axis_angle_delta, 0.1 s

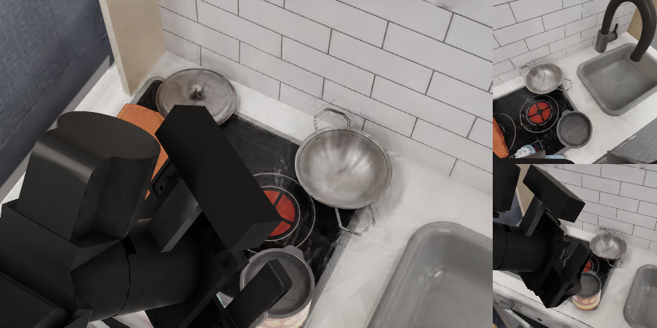R 280 -56 126, 67 -39 -63, -51 -86 0, 73. Camera 95 -175 676, 45 25 -86, 48 -88 0

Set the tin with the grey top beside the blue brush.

position: -0.1 0.0 -0.1; rotation: 0.15 0.96 -0.26 0.2; gripper: 7.3
